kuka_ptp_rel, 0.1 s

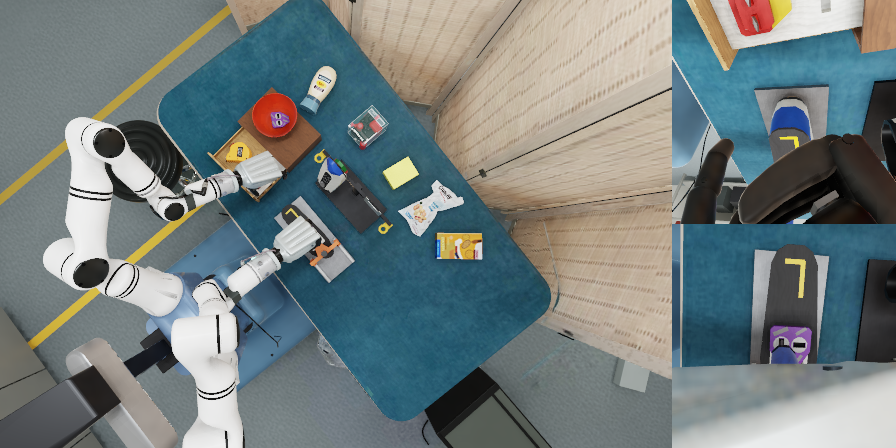R joints 141 -92 -2 -105 59 77 -29, 362 10 195, 3 18 -98, 99 10 5, 21, tips -30 84 133, -35 120 133, -30 80 72, -46 83 66, -64 89 60. L joints -63 -63 -3 -126 13 66 42, 381 191 156, -12 -48 -87, 99 -11 -8, 83, tips 36 53 139, 38 150 135, 32 81 71, 49 85 65, 65 90 57. Camera 438 -59 1235, 2 3 -100, 78 -63 -1

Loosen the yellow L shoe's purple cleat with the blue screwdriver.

R: PTP_REL {A1 -0.12, A2 -0.20, A3 -0.11, A4 0.12, A5 -0.17, A6 -0.01, A7 0.09}
R: GRIP(0.0)
L: GRIP(87.5)
